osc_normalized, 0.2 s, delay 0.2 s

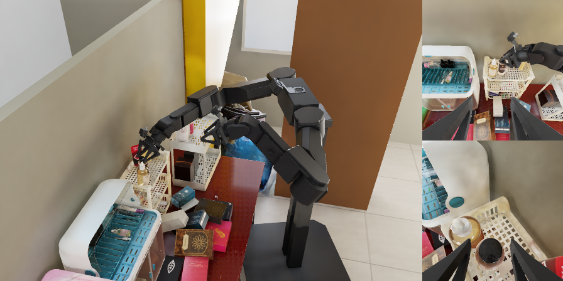R 701 115 435, 64 52 -56, 63 -77 0, 48. L 437 272 635, 85 -32 -42, -35 -94 0, 46. Camera 552 1504 1459, -9 -82 -56, -99 11 0

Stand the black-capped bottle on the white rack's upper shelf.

[-0.001, 0.001, -0.002, 0.000, 0.000, 0.000, 0.02, 0.000, 0.000, 0.000, 0.000, 0.000, 0.000, 0.07]
